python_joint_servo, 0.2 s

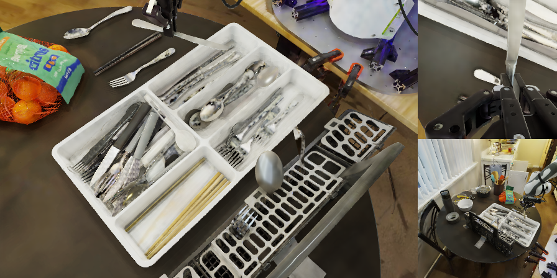R joints -36 7 8 -145 6 153 32, 412 -216 110, 4 3 -100, 90 43 5, 9. Camera 668 192 536, -31 -34 -89, -75 66 0
arm.servo_j([-0.628, 0.120, 0.138, -2.532, 0.109, 2.670, 0.556])
arm.gripper.move(0.009)

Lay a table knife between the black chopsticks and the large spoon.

arm.servo_j([-0.580, 0.205, 0.041, -2.412, 0.016, 2.622, 1.044])
arm.gripper.move(0.000)
